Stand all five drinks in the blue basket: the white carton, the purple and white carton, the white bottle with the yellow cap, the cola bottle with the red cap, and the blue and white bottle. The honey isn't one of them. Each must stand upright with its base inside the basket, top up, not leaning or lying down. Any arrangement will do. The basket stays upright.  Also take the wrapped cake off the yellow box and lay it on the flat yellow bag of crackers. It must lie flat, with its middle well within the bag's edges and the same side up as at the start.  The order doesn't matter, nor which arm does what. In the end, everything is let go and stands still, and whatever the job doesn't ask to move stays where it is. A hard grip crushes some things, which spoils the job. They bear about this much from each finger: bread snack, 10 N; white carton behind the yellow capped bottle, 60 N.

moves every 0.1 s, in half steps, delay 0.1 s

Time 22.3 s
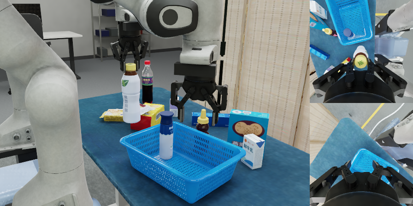C519 R526575423500600499405500530072e414474409 L478558506501600499413500451039e360472512

R509490435 L540492442
R510492434 L542492443
R512492435 L543490442
R512492435 L543492442501502498490
R512492435 L542496443
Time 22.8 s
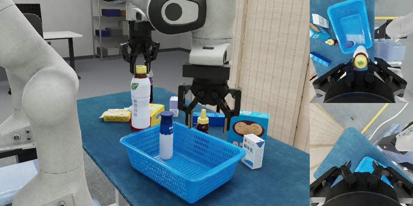C519 R530572406500600499405501530072e415474409 L487558491500600499412500453039e372471514

R512492435 L542498443
R511492439 L534508455
R510494450 L527510467
R507496462 L517512480
R504496470 L512504484
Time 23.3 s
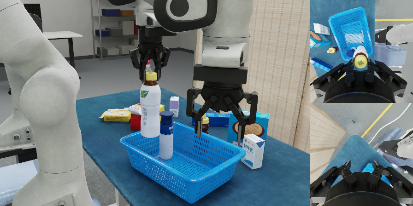C519 R533569391500600499405500530072e419473408 L495561481500600499412500453039e383471516

R503498476 L510500487500502500490
R502498478 L509500489
R502500482 L510500492
R501500487 L507498493
R500500488 L505494496
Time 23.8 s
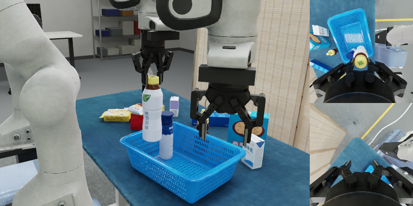C519 R534568386500600499405500530072e420472408 L496563478500600499411499454039e386471517

R500500488 L504494498
R501500487 L504494498
R501500487 L504494498
R500502493 L502496497
hold
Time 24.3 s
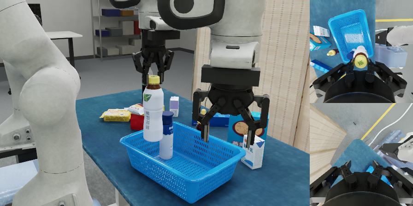C519 R534568383500600499405500530072e421472408 L496562478500600499411500454039e387471517

hold
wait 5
L498520499
L497540498
L498564499
L502568501
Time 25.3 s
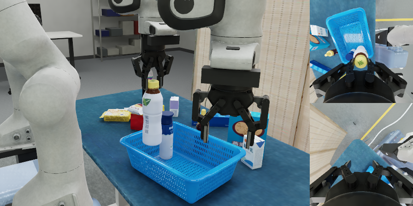C519 R534568383500600500405500530072e422472408 L496570478499600499411499454039e389471517

L503540499
L501532498
L499530497
L498542499
L500528500
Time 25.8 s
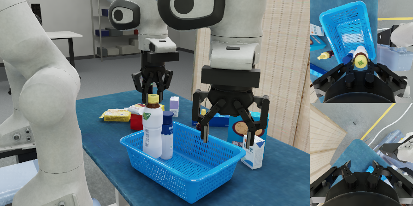C519 R534568383500600500405500530072e422472408 L496581478499600499411499454039e393472518

L502516501
L500514500
L498522499
L498520499
L500514500
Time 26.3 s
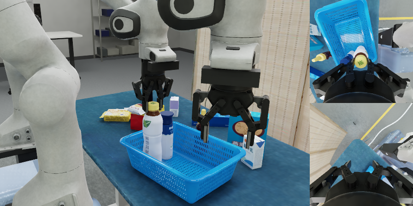C519 R534568383500600500405500530072e422472408 L496585478500600499411499454039e396473519

L500512500
L500514500
L498516499
L498510499
L498504499
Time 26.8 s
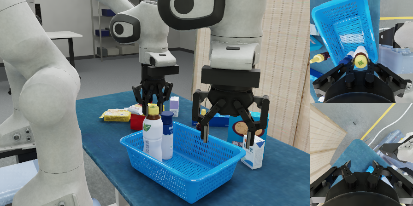C519 R534568383500600500405500530072e422472408 L496588478500600499411499454039e398473520

hold
hold
hold
R509506520501498498500 L500500500501500498540
R519514538503494499500 L499500502501500498540
R526522553505490499500 L499492502500500500540
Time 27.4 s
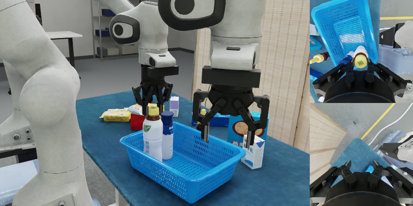C519 R536569387500600501404500528072e423472408 L496588478501600499411500454047e397473520

R528524554505490499500 L497490501499500502538
R528520554504490498500 L498468503499500502529
R528520557504490498500 L498448508500500500520
R531522557505490499500 L491442527502496501511
R530522554505490499500 L487454541
